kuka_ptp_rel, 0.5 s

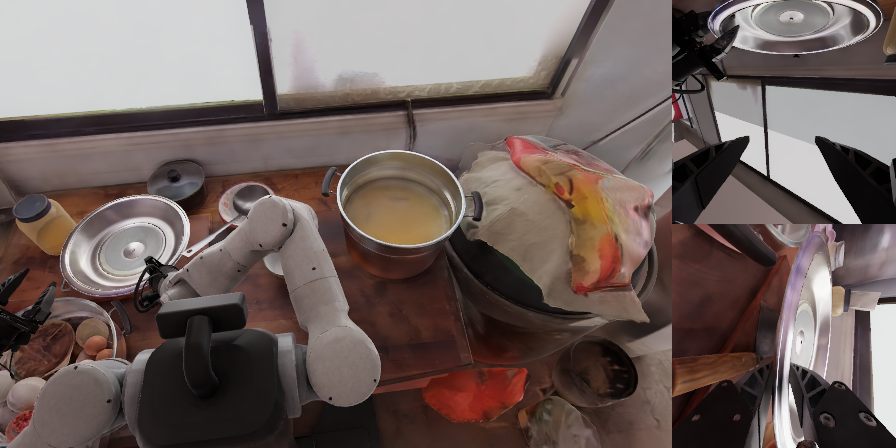R joints 15 -103 -38 -96 59 39 -27, 403 260 116, 62 57 -54, 41 35 84, 14. L joints 156 -43 -147 -99 101 18 59, 305 448 285, 87 -48 16, 48 88 0, 79. Camera -202 -165 1073, 59 -7 -80, -12 -99 0

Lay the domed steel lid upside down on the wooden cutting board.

R: PTP_REL {A1 -2.87, A2 1.32, A3 -3.51, A4 0.00, A5 -1.86, A6 -1.34, A7 -2.75}
R: GRIP(0.0)
L: PTP_REL {A1 -0.53, A2 -0.27, A3 0.11, A4 0.03, A5 0.35, A6 -0.28, A7 0.06}
L: GRIP(78.9)
